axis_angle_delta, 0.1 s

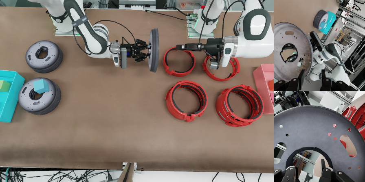R 374 102 265, -1 100 -3, 45 -2 -89, 40. L 445 216 412, -17 -94 -29, 49 -33 81, 36. Camera 881 24 1056, -33 0 -95, -1 100 0

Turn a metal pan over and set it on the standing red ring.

right position: 0.5 0.0 1.9; rotation: 0.85 -0.33 -0.40 2.6; gripper: 8.0
left position: 0.7 -0.5 0.1; rotation: -0.79 -0.59 -0.16 1.2; gripper: 3.6
